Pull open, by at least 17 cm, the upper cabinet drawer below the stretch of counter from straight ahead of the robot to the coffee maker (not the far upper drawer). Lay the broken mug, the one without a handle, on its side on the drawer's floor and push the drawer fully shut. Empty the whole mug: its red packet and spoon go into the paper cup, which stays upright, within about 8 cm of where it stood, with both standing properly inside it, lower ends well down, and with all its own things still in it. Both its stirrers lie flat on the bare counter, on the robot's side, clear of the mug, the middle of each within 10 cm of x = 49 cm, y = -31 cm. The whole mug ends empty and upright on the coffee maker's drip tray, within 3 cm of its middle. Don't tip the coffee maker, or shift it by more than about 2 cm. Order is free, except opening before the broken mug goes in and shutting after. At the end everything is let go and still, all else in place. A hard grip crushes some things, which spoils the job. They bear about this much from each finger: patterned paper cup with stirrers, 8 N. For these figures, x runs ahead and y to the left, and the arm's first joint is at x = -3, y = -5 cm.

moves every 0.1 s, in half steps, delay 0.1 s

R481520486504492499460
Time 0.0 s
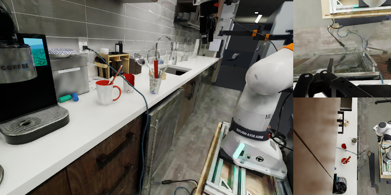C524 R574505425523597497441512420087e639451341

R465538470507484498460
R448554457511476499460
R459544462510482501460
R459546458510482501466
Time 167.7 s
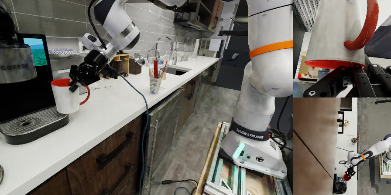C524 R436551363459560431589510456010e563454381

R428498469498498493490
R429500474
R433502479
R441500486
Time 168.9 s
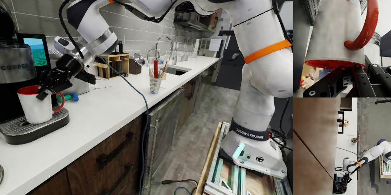C524 R418555353461559430590508457010e549465381

R483502501
R487502502
R492502506
R494502506
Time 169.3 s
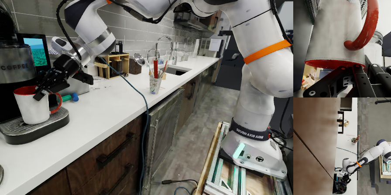C524 R416555352460559429590508457010e548467381

R496502507
R498502508
R498502508
R500502508
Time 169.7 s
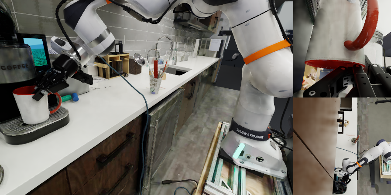C524 R415555352461560430590508456010e548467381

R500502506
R501500504
hold
hold
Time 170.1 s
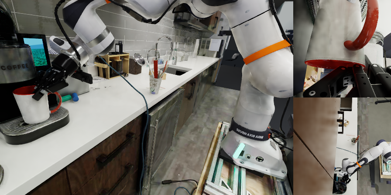C524 R415555353461560430590507456010e548467381

hold
hold
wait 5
R504500501500498500522
R504500501500498500522
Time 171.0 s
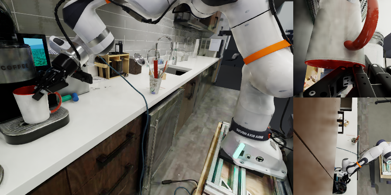C524 R415555353461561430590507456011e548467381

R504500501500498500522
R502500499500498500512
R503500497
R501498496
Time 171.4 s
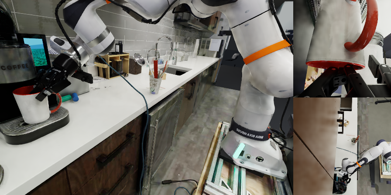C524 R415555353462561430590507456032e548467382

hold
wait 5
R509486513
R517472526
R525458541
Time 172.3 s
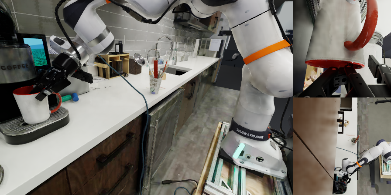C524 R415555354462561430590507457032e548467382

R531448549
R544444553
R552450549
R555462538
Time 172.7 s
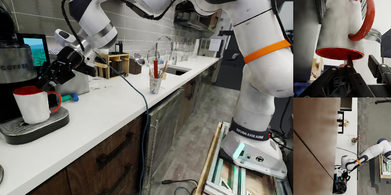C524 R418547363461560430590508457032e552464384

R556474528
R554482521
R552486516
R548488515
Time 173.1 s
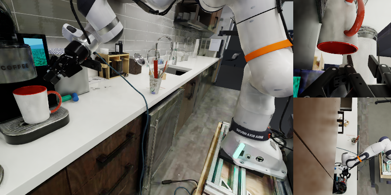C524 R422544366462560430590507457032e555461384

R544488514
R542490513
R540490512
R538490512
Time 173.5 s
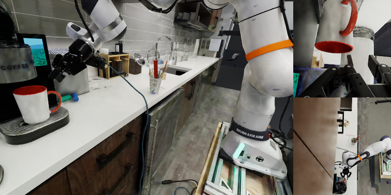C524 R425543368462560430590506456032e557459384

R536490511
R531494508
R528496504
R525498501
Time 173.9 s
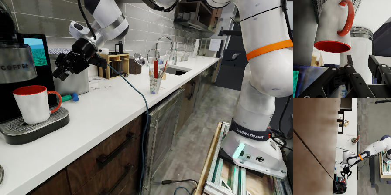C524 R427542369462560430590506456032e559458384

R523498501
R523498501
R518496501
R512496502
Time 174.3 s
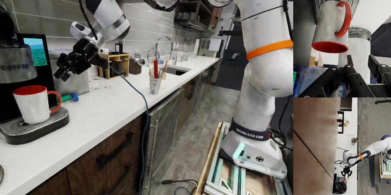C524 R429542369462561430590506457032e560457384

R506496500
hold
hold
R494502500
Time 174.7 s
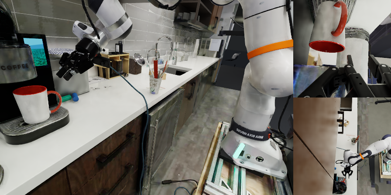C524 R431541369462561430590507457032e561456384

R494502500
R492500500
R492500500
R492500500
R492500500
R494502500
R494502500
R494502500
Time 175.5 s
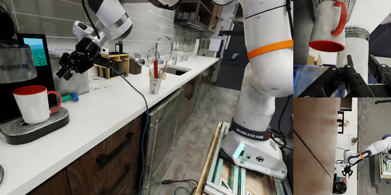C524 R430541369462561430590507457032e561456384

R494502500
R493502502
R493502502
R494502500
R496502501
R496500501
R496500499
hold
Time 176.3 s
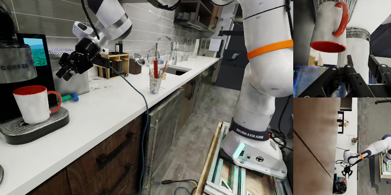C524 R430542369462561430590507457032e561456384

done
